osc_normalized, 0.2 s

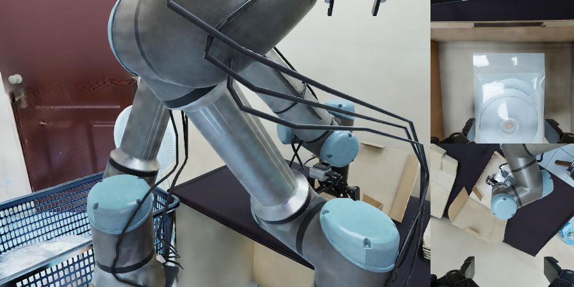R 320 -209 559, 47 2 -88, -1 100 1, 87. L 362 -227 38, 6 -4 -100, 61 79 0, 87. Camera -459 -83 498, 92 22 -31, 23 -97 0

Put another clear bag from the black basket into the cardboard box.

[0.000, 0.000, 0.000, 0.000, 0.000, 0.000, -0.99, 0.001, 0.002, 0.059, 0.000, 0.000, 0.000, -1.00]
